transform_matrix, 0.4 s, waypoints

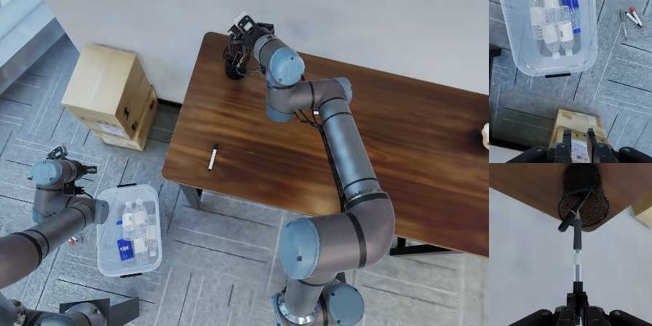R 817 -186 994, 82 23 -52, -28 96 0, 8. L 552 427 555, 30 -2 -95, 6 100 0, 20. Camera 138 -74 1854, 28 -8 -96, -10 -99 5
right matrix: -0.501 -0.275 0.820 0.817 -0.146 0.961 0.233 -0.186 -0.853 -0.003 -0.522 0.994; gripper: 0.008
left matrix: -0.950 0.065 0.304 0.552 0.062 0.998 -0.019 0.427 -0.305 0.000 -0.952 0.555; gripper: 0.020

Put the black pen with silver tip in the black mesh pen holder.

right matrix: -0.502 -0.276 0.820 0.816 -0.147 0.961 0.234 -0.186 -0.853 -0.003 -0.523 0.993; gripper: 0.000
left matrix: -0.986 -0.102 0.132 0.510 -0.100 0.995 0.015 0.537 -0.133 0.002 -0.991 0.421
